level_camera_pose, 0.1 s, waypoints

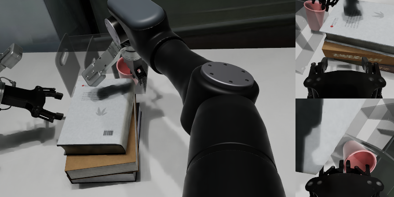R -126 593 675, -14 90 41, -48 -42 77, 5. L -323 578 566, 79 60 15, 19 0 -98, 67. Camera 675, -11 71 69, 99 15 0
R468648419486590541452458577005 L419644391579560515519500402067

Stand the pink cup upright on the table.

R468641416486590541453458577000 L419644391578560516520500402067
